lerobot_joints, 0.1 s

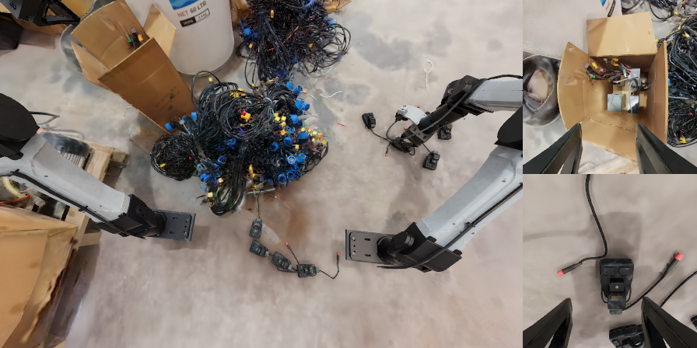R joints -23 143 92 -41 0 -71, 396 -491 74, -1 1 -100, 75 -66 -2, 62. L joints 25 116 133 -80 18 65, 435 472 465, 52 -10 -85, -61 -74 -29, 50. Camera 49 -2 738, 23 7 -97, 10 -99 -4
{"right_j1.pos": -23.0, "right_j2.pos": 142.7, "right_j3.pos": 92.5, "right_j4.pos": -40.7, "right_j5.pos": -0.2, "right_j6.pos": -71.4, "right_grip.pos": 63, "left_j1.pos": 25.2, "left_j2.pos": 115.6, "left_j3.pos": 133.0, "left_j4.pos": -80.5, "left_j5.pos": 18.4, "left_j6.pos": 64.8, "left_grip.pos": 51}

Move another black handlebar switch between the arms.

{"right_j1.pos": -24.5, "right_j2.pos": 144.5, "right_j3.pos": 95.6, "right_j4.pos": -42.1, "right_j5.pos": 0.4, "right_j6.pos": -73.9, "right_grip.pos": 63, "left_j1.pos": 25.2, "left_j2.pos": 115.6, "left_j3.pos": 133.0, "left_j4.pos": -80.5, "left_j5.pos": 18.4, "left_j6.pos": 64.8, "left_grip.pos": 51}
